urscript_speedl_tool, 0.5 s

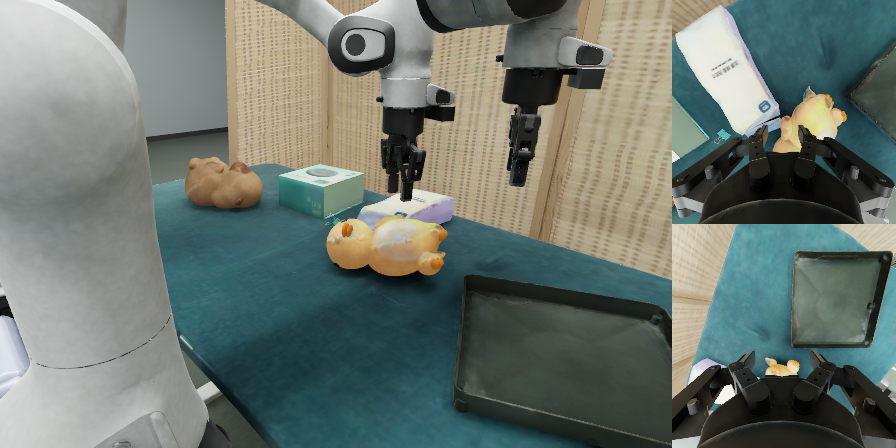R 282 162 599, 0 100 0, -34 0 -94, 85. L 123 226 730, 1 100 0, 32 -1 -95, 48. Camera 364, 0 38 92, 100 0 0

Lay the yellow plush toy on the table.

speedl(in_tool([0.001, -0.001, 0.000, 0.01, 0.01, 0.00]), a=5) # right
rq_move(0) # right
speedl(in_tool([0.000, 0.000, 0.005, 0.00, 0.00, 0.00]), a=5) # left
rq_move(110) # left
